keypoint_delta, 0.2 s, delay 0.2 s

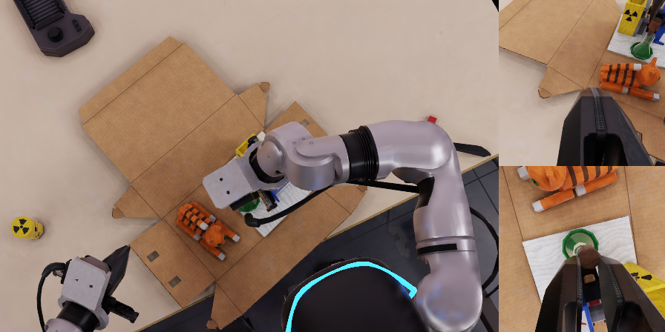R -4 834 149, -31 94 -16, -49 -1 87, 15. L -178 785 48, 37 51 78, 91 -2 -42, 0. Camera 918, 0 98 22, 100 0 0

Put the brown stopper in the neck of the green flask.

R503500501494499512508500486 L500500500
